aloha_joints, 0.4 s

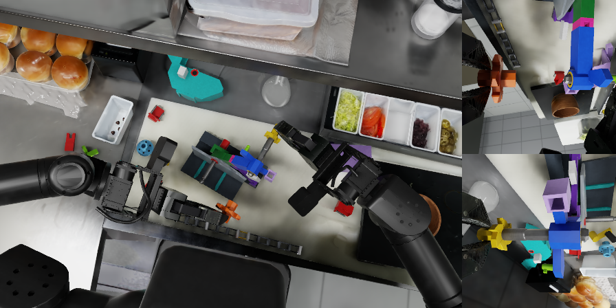R joints -19 -51 33 -119 47 -19 41, 451 -62 231, 47 64 -61, 19 60 77, 19. L joints -48 79 -78 -138 129 28 12, 211 27 230, 0 -82 -57, -18 -56 81, 24. Camera 153 -9 1110, 23 6 -97, 23 -97 0
[-0.837, 1.376, -1.363, -2.405, 2.249, 0.497, 0.217, 0.26, -0.323, -0.893, 0.570, -2.076, 0.820, -0.327, 0.715, 0.20]

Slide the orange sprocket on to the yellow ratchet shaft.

[-0.837, 1.376, -1.363, -2.405, 2.249, 0.497, 0.217, 0.10, -0.281, -0.910, 0.563, -2.131, 0.835, -0.293, 0.718, 0.04]
